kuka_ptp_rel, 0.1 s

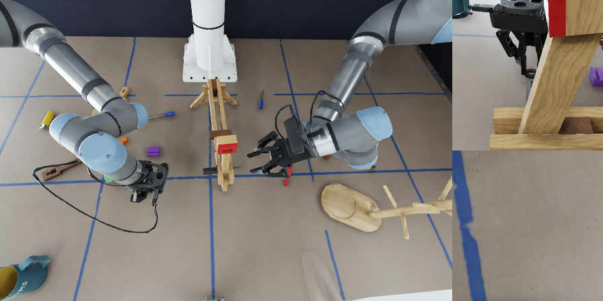R joints 46 -45 62 -72 120 -26, 632 -224 27, 0 0 -100, 98 -18 0, 29. L joints -51 -136 -48 -189 -136 -12, 614 121 179, 5 -80 -60, -100 -6 0, 46. Camera 807 5 703, -41 7 -91, 6 100 5

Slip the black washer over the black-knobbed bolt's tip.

R: PTP_REL {A1 0.07, A2 -0.05, A3 0.31, A4 -0.30, A5 0.04, A6 -0.07}
R: GRIP(0.0)
